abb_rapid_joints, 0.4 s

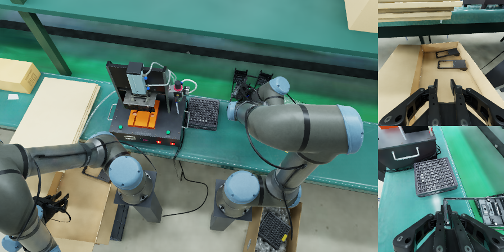R joints -85 -96 -137 -28 117 -69, 416 -188 808, 12 48 -87, 97 -25 0, 13. L joints 49 -130 -125 -59 65 157, -54 585 624, 76 -10 -64, -13 -99 0, 37. Camera -271 -56 1899, 47 6 -88, 13 -99 0
T_ROB_R: MoveAbsJ [-85.0,-96.0,-137.3,-27.6,117.2,-68.6], vmax, fine, tool0;
T_ROB_R: g_MoveTo 12.7;
T_ROB_L: MoveAbsJ [49.1,-129.8,-124.7,-59.0,65.0,156.6], vmax, fine, tool0;
T_ROB_L: g_MoveTo 36.8;

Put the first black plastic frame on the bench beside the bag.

T_ROB_R: MoveAbsJ [-89.6,-84.2,-154.8,-18.5,115.9,-62.3], vmax, fine, tool0;
T_ROB_R: g_MoveTo 0.0;
T_ROB_L: g_MoveTo 37.2;
